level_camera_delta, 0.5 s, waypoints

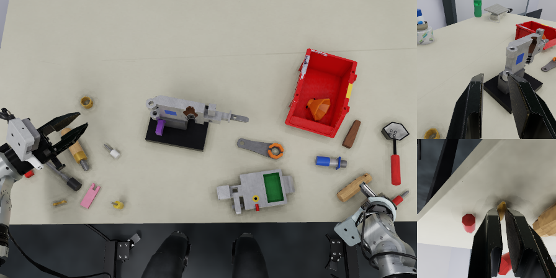R 365 811 79, 37 87 33, -66 0 75, 7. L -237 640 204, 77 12 63, 64 0 -77, 22. Camera 823, 0 97 26, 100 0 0

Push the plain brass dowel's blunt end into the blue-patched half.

R496470495500500500493 L500500500500500500501
